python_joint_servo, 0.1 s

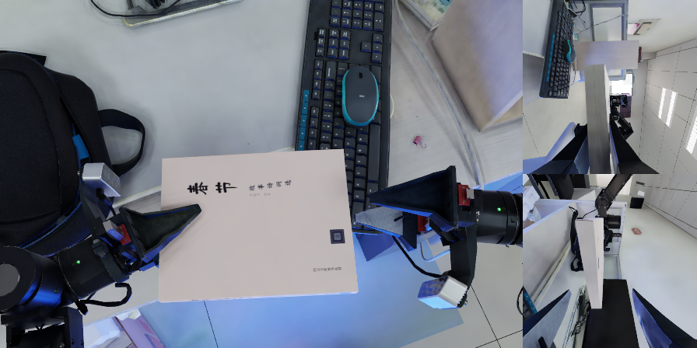R joints 7 71 38 33 -61 -93, 320 -130 279, 42 91 -1, -2 2 100, 87. L joints -11 102 62 42 72 -91, 389 62 260, 12 -99 1, 2 2 100, 19. Camera 234 35 795, 31 -12 -94, -36 -93 0
right.servo_j([0.115, 1.247, 0.667, 0.582, -1.067, -1.615])
right.gripper.move(0.087)
left.servo_j([-0.187, 1.772, 1.076, 0.727, 1.259, -1.581])
left.gripper.move(0.019)

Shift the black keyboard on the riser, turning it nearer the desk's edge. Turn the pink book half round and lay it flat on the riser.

right.servo_j([0.262, 1.230, 0.590, 0.643, -0.876, -1.573])
right.gripper.move(0.088)
left.gripper.move(0.000)
